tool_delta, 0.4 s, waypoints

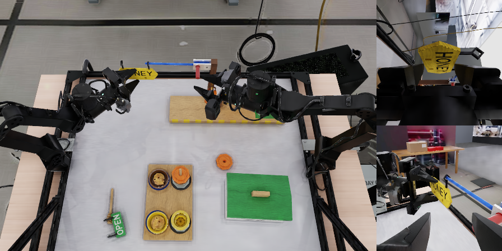R 43 708 470, -86 17 47, 48 0 88, 39. L -172 795 552, 72 0 70, 1 -100 0, 58. Camera 1000, 1 90 43, 100 -1 0

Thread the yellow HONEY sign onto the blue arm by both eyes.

R500501500500500500501 L495501505499502501489
